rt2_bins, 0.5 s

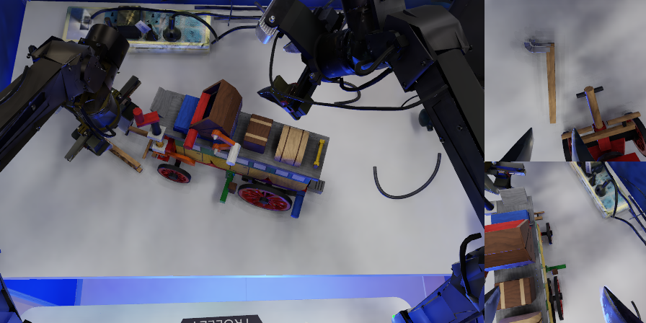R 375 -91 276, 31 57 -77, 87 -49 -1, 86. L 355 173 99, 5 -4 -100, 78 -62 6, 33. Camera -4 10 856, 38 -7 -92, -4 -100 6

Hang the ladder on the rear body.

0 128 128 128 128 128 129 5 125 123 117 135 134 128 161
